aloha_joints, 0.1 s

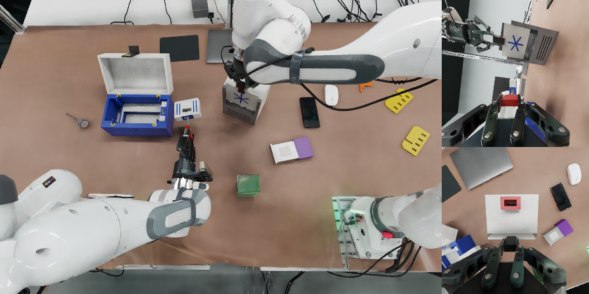R joints 22 22 31 -95 -14 115 83, 432 -30 264, 0 1 -100, -44 -90 -1, 27. L joints 52 -19 -138 -154 90 108 -88, 284 167 179, 99 -6 -9, -9 -18 -98, 36. Camera -16 32 933, 31 2 -95, 0 -100 -2
[0.902, -0.324, -2.416, -2.685, 1.570, 1.889, -1.533, 0.42, 0.382, 0.379, 0.545, -1.661, -0.238, 1.998, 1.453, 0.31]

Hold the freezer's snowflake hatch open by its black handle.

[0.908, -0.094, -2.338, -2.704, 1.469, 1.868, -1.404, 0.00, 0.394, 0.407, 0.532, -1.691, -0.267, 2.044, 1.479, 0.00]
